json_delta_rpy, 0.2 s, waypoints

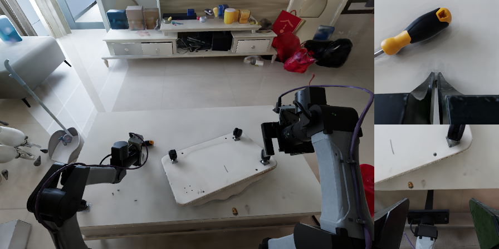R 273 -357 296, 44 -1 -90, -1 -100 1, 87. L 470 185 19, 81 -32 -50, -37 -93 -2, 4. Camera -47 -39 800, 68 -2 -73, -5 -100 -1

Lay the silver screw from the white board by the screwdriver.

{"right": {"position": {"x": -0.1, "y": 0.1, "z": 0.1}}, "left": {"position": {"x": 8.7, "y": -4.4, "z": 8.9}, "rotation": {"roll": -2.9, "pitch": -4.0, "yaw": -0.9}, "grip": 0.00}}
